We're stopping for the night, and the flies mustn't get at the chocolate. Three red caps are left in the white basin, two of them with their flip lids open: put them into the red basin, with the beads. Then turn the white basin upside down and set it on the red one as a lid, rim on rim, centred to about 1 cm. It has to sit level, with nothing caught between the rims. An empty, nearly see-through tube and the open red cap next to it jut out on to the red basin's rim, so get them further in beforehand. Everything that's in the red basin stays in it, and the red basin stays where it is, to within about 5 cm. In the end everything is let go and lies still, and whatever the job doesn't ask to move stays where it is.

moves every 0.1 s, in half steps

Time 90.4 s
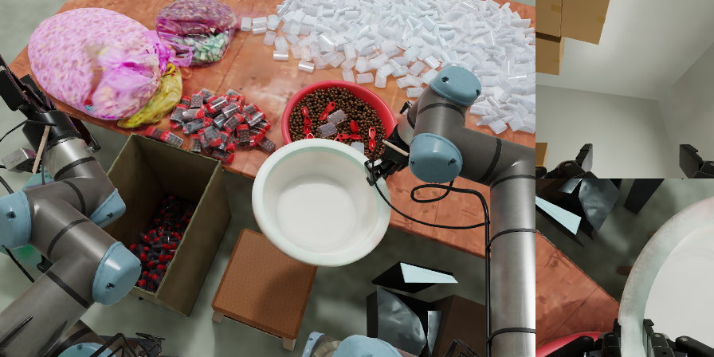C564 R570697346484598494409482462024 L390626367444467576508407465087

L536498513501514510500
L562500522501524518500
L593504529501536524500
L626510533500548530500
L656522533499558535500
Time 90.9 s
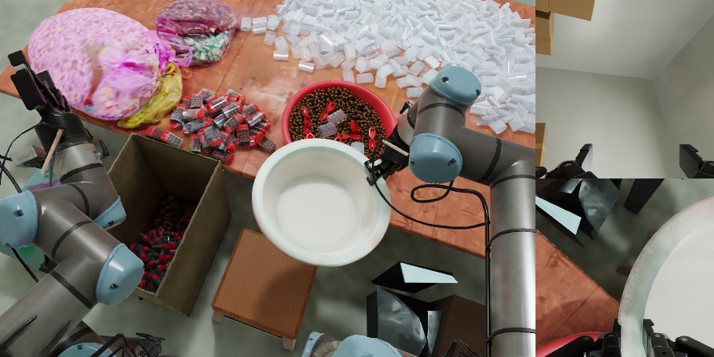C564 R570697346484598494409482462024 L401626371458462582512408463087

L686538529497570537500
L713556519493580537500
L733578506489588538500
L748602485485596536500
L693588481485576526500
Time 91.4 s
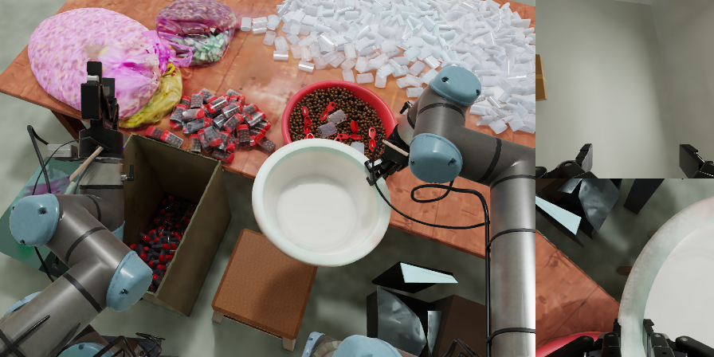C564 R570697346484598494409482462024 L428633374497460591514409460087

L698606460481578525500
L699622438475582524500
L712644410469592525500
L667620420473574520500
L664632398469578521500
